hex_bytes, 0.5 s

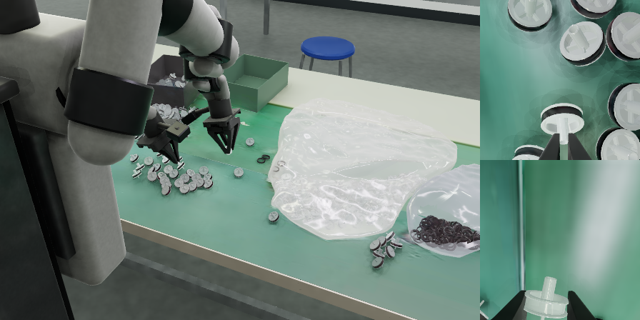R -30 656 1045, 18 96 -20, 36 13 92, 21. L -165 664 1003, 43 90 -2, -58 26 -78, 4. Camera 692, 0 55 83, 100 0 0

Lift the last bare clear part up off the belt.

82A7C86FC80A89B7D8D527EA7FF7AE80F8077FDD5B
